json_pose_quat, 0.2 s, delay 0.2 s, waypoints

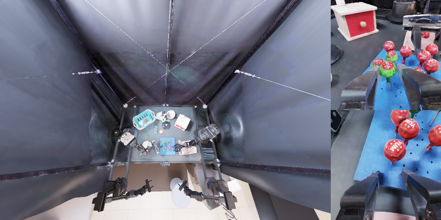R -169 -95 30, -17 78 -60, 98 22 1, 31. L -111 36 86, 43 -89 -15, -90 -44 3, 26. Camera -252 44 1246, 44 -3 -90, 0 -100 3
{"right": {"position": [-0.169, -0.095, 0.030], "rotation": [0.345, -0.557, -0.700, -0.284], "gripper": 0.031}, "left": {"position": [-0.111, 0.036, 0.086], "rotation": [0.354, 0.648, -0.393, 0.549], "gripper": 0.026}}

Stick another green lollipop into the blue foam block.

{"right": {"rotation": [0.345, -0.558, -0.699, -0.283]}, "left": {"position": [-0.111, 0.038, 0.070], "rotation": [0.343, 0.651, -0.397, 0.548], "gripper": 0.007}}
